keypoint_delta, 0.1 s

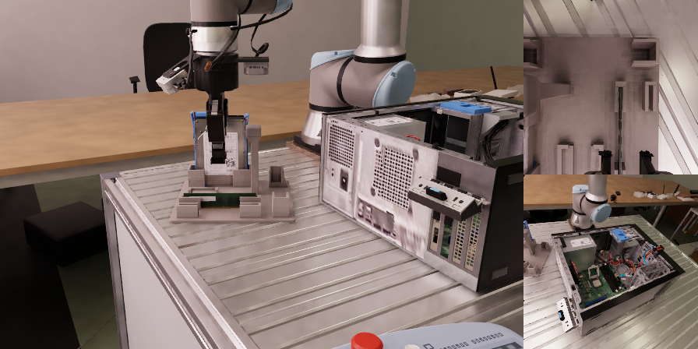R -77 244 827, 0 100 0, 1 0 -100, 23. Camera 357, 0 33 95, 100 0 0

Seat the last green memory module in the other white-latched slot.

R500534501500499505500499496
